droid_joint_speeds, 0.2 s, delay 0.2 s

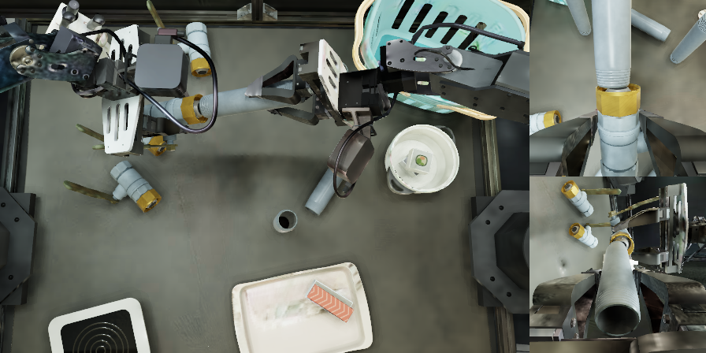R joints -34 -1 27 80 31 -179, 194 -7 229, -1 90 -43, 13 43 89, 33. L joints 35 -7 25 -28 47 54, 189 100 182, -1 -58 -82, -100 1 0, 37. Camera 15 -5 734, 15 -2 -99, 1 -100 2

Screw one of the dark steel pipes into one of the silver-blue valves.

[0.00, 0.00, 0.00, 0.00, 0.00, 0.00, 1.00, -0.01, 0.00, -0.01, 0.01, 0.01, -0.02, 1.00]
